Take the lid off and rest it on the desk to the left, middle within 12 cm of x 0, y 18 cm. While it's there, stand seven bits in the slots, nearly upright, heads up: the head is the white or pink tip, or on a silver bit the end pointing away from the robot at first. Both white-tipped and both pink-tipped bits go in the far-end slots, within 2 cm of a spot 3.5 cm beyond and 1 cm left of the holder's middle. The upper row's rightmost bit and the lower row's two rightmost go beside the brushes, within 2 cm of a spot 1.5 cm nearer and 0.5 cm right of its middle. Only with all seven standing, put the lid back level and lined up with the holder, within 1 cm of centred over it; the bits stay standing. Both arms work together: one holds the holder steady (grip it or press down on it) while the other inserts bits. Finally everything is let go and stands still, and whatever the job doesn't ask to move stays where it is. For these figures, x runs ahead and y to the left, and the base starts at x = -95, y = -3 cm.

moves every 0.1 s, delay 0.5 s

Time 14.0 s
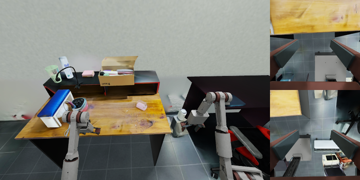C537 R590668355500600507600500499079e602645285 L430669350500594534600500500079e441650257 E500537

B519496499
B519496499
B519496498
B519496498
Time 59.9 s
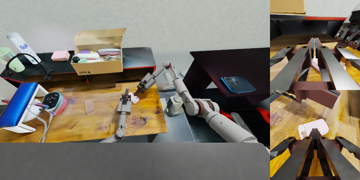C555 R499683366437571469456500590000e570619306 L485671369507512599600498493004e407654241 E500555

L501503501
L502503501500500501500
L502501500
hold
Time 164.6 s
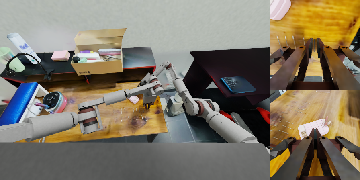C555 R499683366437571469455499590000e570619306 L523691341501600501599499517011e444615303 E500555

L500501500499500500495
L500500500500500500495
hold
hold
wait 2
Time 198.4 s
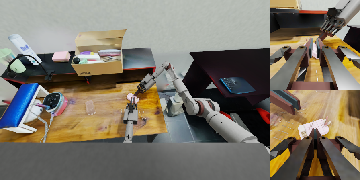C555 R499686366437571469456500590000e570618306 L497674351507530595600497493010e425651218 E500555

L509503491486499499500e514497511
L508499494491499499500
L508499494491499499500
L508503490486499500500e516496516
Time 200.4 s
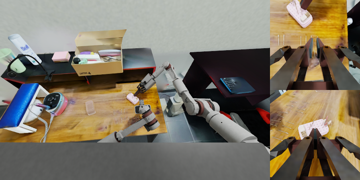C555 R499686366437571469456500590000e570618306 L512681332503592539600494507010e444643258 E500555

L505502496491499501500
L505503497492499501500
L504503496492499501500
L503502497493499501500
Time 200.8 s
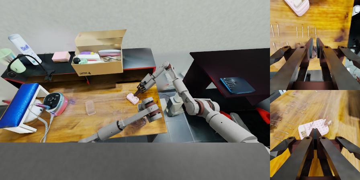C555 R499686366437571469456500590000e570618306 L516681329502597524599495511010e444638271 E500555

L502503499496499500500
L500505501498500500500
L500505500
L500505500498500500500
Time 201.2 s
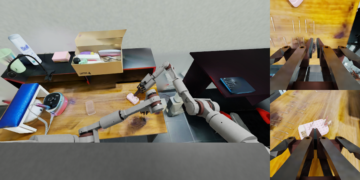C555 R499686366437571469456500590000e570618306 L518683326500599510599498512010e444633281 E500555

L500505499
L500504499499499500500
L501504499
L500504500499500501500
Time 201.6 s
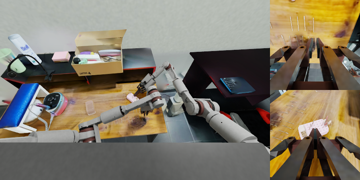C555 R499686366437571469456500590000e570618306 L518685326500600506599499513010e444631285 E500555

L500504499498500501500
L500503500
L500504500
L500504499498500500500
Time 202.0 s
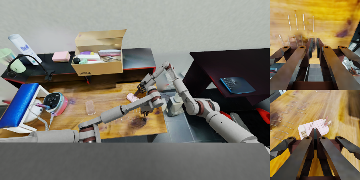C555 R499686366437571469456500590000e570618306 L519687326500600504599499514010e444631285 E500555

L500504499
L500503500
hold
hold
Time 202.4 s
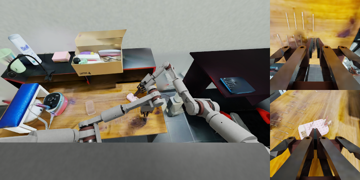C555 R499686366437571469456500590000e570618306 L519688325500600502599500514010e444630286 E500555

hold
hold
L500502500
L500504500
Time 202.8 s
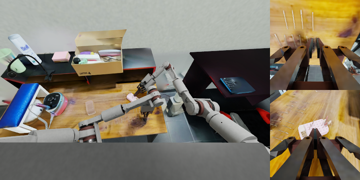C555 R499686366437571469456500590000e570618306 L519690325499600500599500514010e444630287 E500555

L500504500
L500504500
L500504500
L500502500
L500502500
L500504500
L500504500
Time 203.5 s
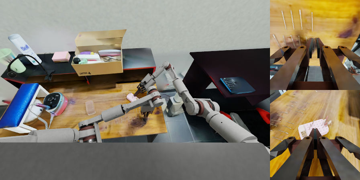C555 R499686366437571469456500590000e570618306 L519691325500600501599500514010e444630287 E500555

L500504500
L500504500
L500503499
hold
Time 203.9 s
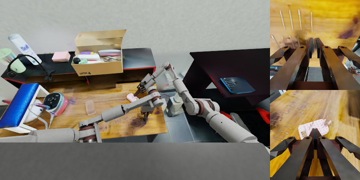C555 R499686366437571469456500590000e570618306 L519692326500600501599500514010e444630287 E500555

hold
hold
hold
L500500500500500500495
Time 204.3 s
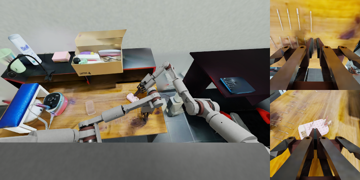C555 R499686366437571469456500590000e570618306 L520693326500600501599500514010e444630286 E500555

L500500500499500500495
L500500500499500500495
hold
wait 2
L499500500505500501500
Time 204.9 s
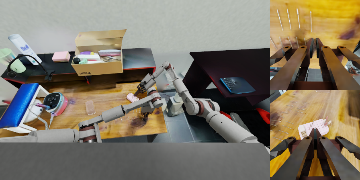C555 R499686366437571469456500590000e570618306 L520693326500600501599500514002e444630286 E500555

L500499500509500501500
L500499498509500501500
L499500497510500501500e501511481
L500495498506500501500e506508482
L501491496
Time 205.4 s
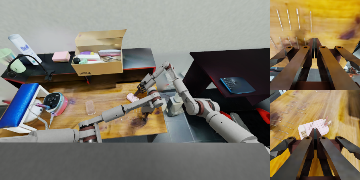C555 R499686366437571469456500590000e570618306 L519693326499600504599500514002e444631285 E500555

L501487499
L501486500
L501491501
L501498501
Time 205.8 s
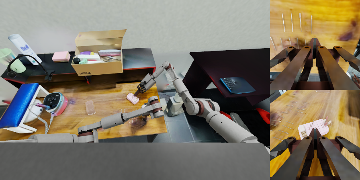C555 R499686366437571469456500590000e570618306 L519693326498599517599500514000e443634281 E500555

hold
hold
hold
L500501500496500499510
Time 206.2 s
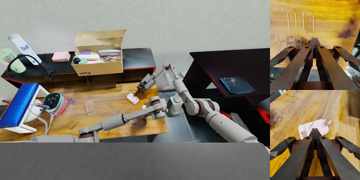C555 R499686366437571469456500590000e570618306 L519689325497599516599501515000e444634280 E500555

L500503501493501499510
L499503503493501499509
L499503503494500499500
L499503502495500499500
L500503501496500499500
L500504500497500500500
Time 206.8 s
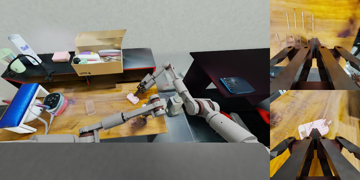C555 R499686366437571469456500590000e570618306 L519689325498599510599500514007e444633281 E500555

L500504500497500500500
L500502501
hold
hold
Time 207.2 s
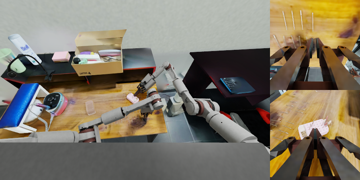C555 R499686366437571469456500590000e570618306 L519691325500600503599500514009e444631284 E500555

hold
hold
L500502499
L500503499
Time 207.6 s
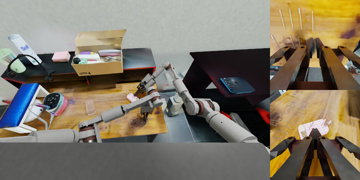C555 R499686366437571469456500590000e570618306 L519692325500600500599500514009e444631286 E500555

L500502499
L500502500
L500503500
L499502500
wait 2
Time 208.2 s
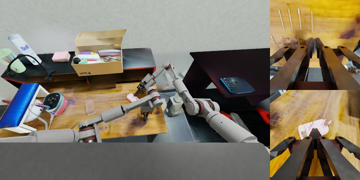C555 R499686366437571469456500590000e570618306 L519692326500600500599500514009e444631286 E500555

hold
L500500500499500500496
hold
hold
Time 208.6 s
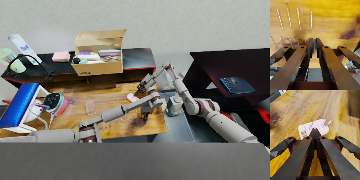C555 R499686366437571469456500590000e570618306 L519693326500600500599500514009e444631286 E500555

hold
hold
hold
hold
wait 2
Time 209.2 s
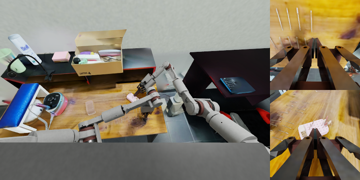C555 R499686366437571469456500590000e570618306 L519693326500600500599500514002e443631285 E500555

hold
L500500500505500500496
L500499500509500501500
L500499498510500501500
L501499498510500501505
L500495498505501501500e506507484
L500490499e510504485
L501488497
L501486499
L501492500
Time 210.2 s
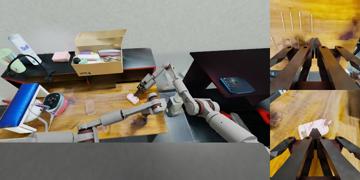C555 R499686366437571469456500590000e570618306 L519692326499599514599499514002e443633283 E500555

L501497501
hold
hold
hold
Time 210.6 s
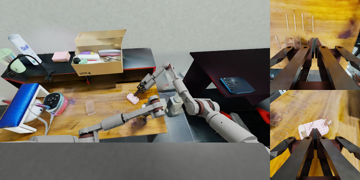C555 R499686366437571469456500590000e570618306 L518689325498599515599500513002e444635279 E500555

L500495500504500500500
L500491500507501500500
L500491500508502499500
L500490500508501499500e503510478
L499491499507501500500
L499491500508501500500
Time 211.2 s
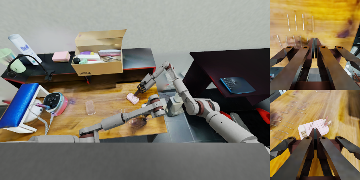C555 R499686366437571469456500590000e570618306 L519687326499598517599499513002e444635278 E500555

L498492502508501500500
L496493503508501500500
L495493504508501500500
L495495504508501499500
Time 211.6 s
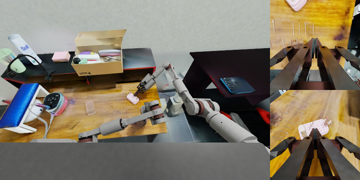C555 R499686366437571469456500590000e570618306 L518683327499596530599498511002e444638273 E500555

L495496504508501499500
L493497504507501500500
L493497505507501500500
L493497506508501500500
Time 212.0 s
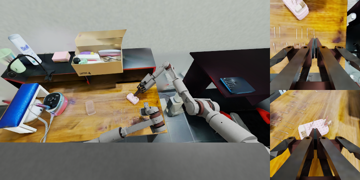C555 R499686366437571469456500590000e570618306 L516679329499591542600496509002e444642262 E500555

L493498506508501500500
L493499506508501500500
L493499506508501501500
L492499506508501501500
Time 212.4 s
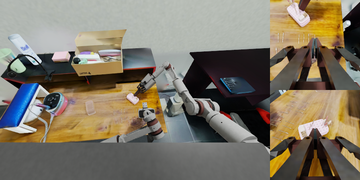C555 R499686366437571469456500590000e570618306 L514676332501585553600494507002e443645254 E500555

L493498506508502500500
L492499506508502500500
L492499506507501500500e491504484
L492499506507500501500e493503482
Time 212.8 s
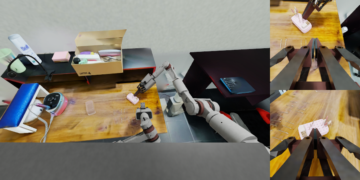C555 R499686366437571469456500590000e570618306 L512675335502577564600494505002e439648247 E500555

L493498506508501500500
L493498506508501500500
L492499506508501501500e492502482
L493498507509501501500e495501476
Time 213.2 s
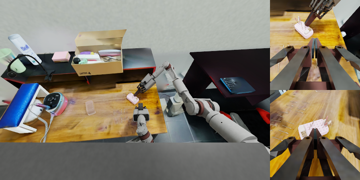C555 R499686366437571469456500590000e570618306 L509674338504568573600493501002e434650242 E500555

L491500505507500500500
L492499506507501500500
L492498507509501501500e492501485
L493498507509501501500e497500480
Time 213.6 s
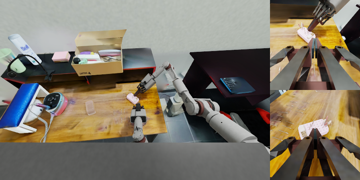C555 R499686366437571469456500590000e570618306 L506672342505558581600493498002e429652237 E500555

L492500505507500501500
L492499506507500501500
L492498507508501501500e492500491
L492497508509501501500e494500488
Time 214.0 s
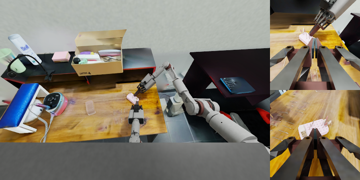C555 R499686366437571469456500590000e570618306 L502670345506547588600495497002e425653232 E500555

L491500506508500500500
L493499506508500500500
L493498507508501501500e493500497
L493497508508501501500e495500495
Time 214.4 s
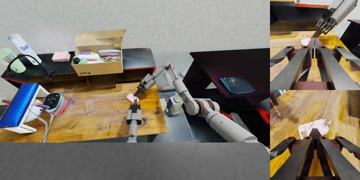C555 R499686366437571469456500590000e570618306 L500670347506538592600495495002e421653228 E500555

L491499507508500501500
L492499507508500501500
L493498508508500501500
L493498508508501501500e495500504
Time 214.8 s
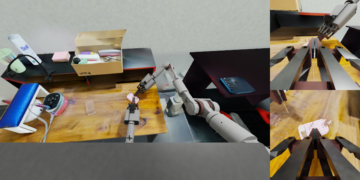C555 R499686366437571469456500590000e570618306 L498669350507526596600496494002e417654227 E500555

L494500509506501501500e499500500
L494504508504499501500
L497503507503500500500
L498501506502500500500
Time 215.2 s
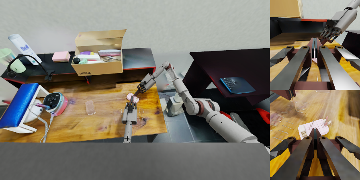C555 R499686366437571469456500590000e570618306 L494668353507512599600498493002e414654228 E500555

L500503503
L503505501
L502505501e506499495
L502504501e506499494
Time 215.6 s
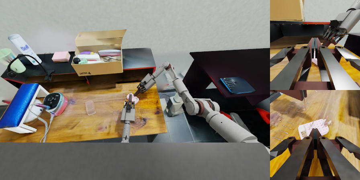C555 R499686366437571469456500590000e570618306 L492669357507505600600499493002e412654230 E500555

L502504500
L502504500
L502504500
L502504500
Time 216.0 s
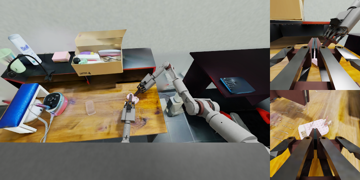C555 R499686366437571469456500590000e570618306 L492670358507503600600499493002e413654232 E500555

L502503500
L502503500
L502503501
L502503501
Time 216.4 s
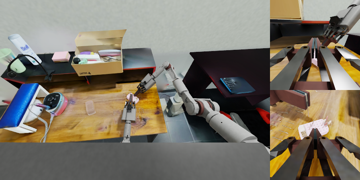C555 R499686366437571469456500590000e570618306 L493673358507504600600499493002e414654232 E500555

L502503500
L502504500
L502502500
hold
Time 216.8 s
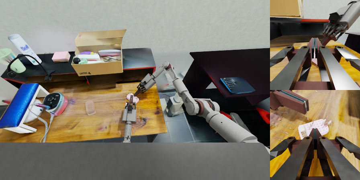C555 R499686366437571469456500590000e570618306 L494675358507505600600499493002e415654232 E500555

hold
hold
hold
L501501500
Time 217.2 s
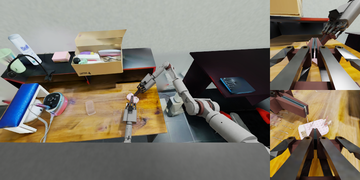C555 R499686366437571469456500590000e570618306 L495676358507505600600499493002e416654233 E500555

L502503501
L503503501
L502502500
L501503500
L501503500
L500502500
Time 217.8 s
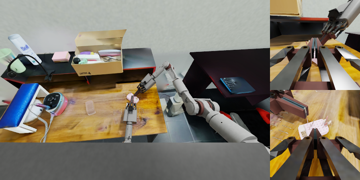C555 R499686366437571469456500590000e570618306 L495677358507505600600499493002e416654233 E500555

hold
hold
hold
hold
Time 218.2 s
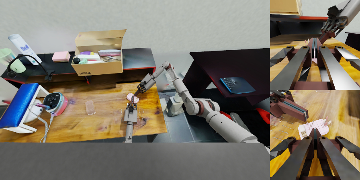C555 R499686366437571469456500590000e570618306 L496678358507505600600499493002e417654234 E500555

L501500500
L502501500
L501502500
L500503500
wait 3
